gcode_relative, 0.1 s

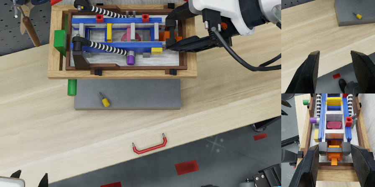R 327 -44 284, 16 80 -57, 98 -21 -2, 41. L 191 231 138, 74 -27 -61, -35 -94 -1, 41. Camera 116 59 791, 26 -6 -96, -24 -97 0

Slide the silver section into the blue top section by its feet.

T1 G91 G1 X0.5 Y2.7 Z0.0 A0.0 B0.0 C0.0 S0.0
T2 G91 G1 X0.0 Y0.0 Z0.0 A0.0 B0.0 C0.0 S41.6
